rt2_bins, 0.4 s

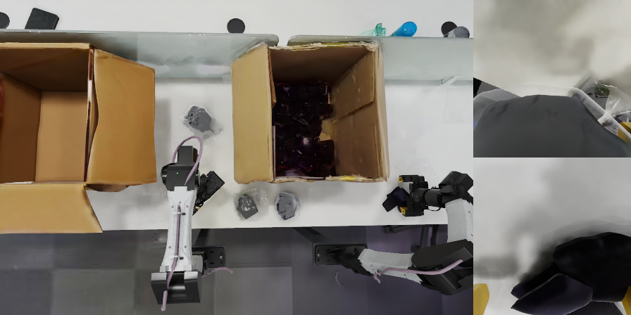R 223 -511 24, 1 0 -100, -100 -3 -1, 93. L 234 225 118, -26 -28 -92, 70 -71 2, 86. Camera 294 172 984, 8 -5 -100, -1 -100 5

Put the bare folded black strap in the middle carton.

0 127 129 124 128 129 128 58 142 170 204 167 63 128 131
